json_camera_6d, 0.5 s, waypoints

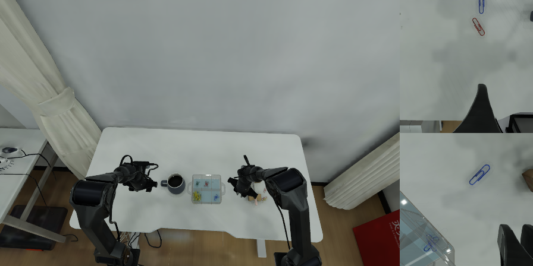R 194 290 1083, 1 59 81, 82 46 -35, 15. L -255 254 1034, 1 52 86, 100 4 -3, 50. Camera 1135, -1 -57 -82
{"right": {"position": [0.194, 0.290, 1.083], "rotation": [0.579, -0.662, 0.476, 0.815, 0.462, -0.348], "gripper": 0.015}, "left": {"position": [-0.255, 0.254, 1.034], "rotation": [0.053, -0.855, 0.516, 0.999, 0.041, -0.034], "gripper": 0.050}}

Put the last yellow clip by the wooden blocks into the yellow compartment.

{"right": {"position": [0.319, 0.301, 1.084], "rotation": [0.833, -0.453, 0.317, 0.553, 0.673, -0.491], "gripper": 0.015}, "left": {"position": [-0.256, 0.254, 1.034], "rotation": [0.054, -0.855, 0.516, 0.999, 0.042, -0.034], "gripper": 0.050}}
